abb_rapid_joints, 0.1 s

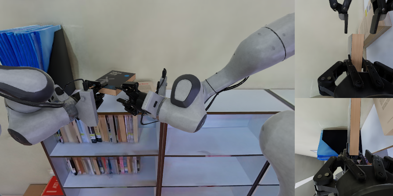R joints 130 -55 -103 -145 150 133 52, 444 103 402, 58 82 -1, -1 0 -100, 58. L joints -82 -61 98 -161 -142 138 129, 488 169 404, 87 -49 0, 0 -1 -100, 28. Camera -135 0 715, 87 -2 -50, -2 -100 1
T_ROB_R: MoveAbsJ [130.0,-54.9,-102.8,-145.2,149.5,133.4,52.3], vmax, fine, tool0;
T_ROB_R: g_MoveTo 57.6;
T_ROB_L: MoveAbsJ [-81.9,-60.9,98.1,-160.6,-142.1,137.6,129.3], vmax, fine, tool0;
T_ROB_L: g_MoveTo 28.4;

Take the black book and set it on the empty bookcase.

T_ROB_R: MoveAbsJ [136.3,-55.4,-104.5,-138.8,151.0,135.0,52.7], vmax, fine, tool0;
T_ROB_L: MoveAbsJ [-81.9,-60.9,98.2,-160.8,-141.8,137.7,129.3], vmax, fine, tool0;
T_ROB_L: g_MoveTo 0.0;
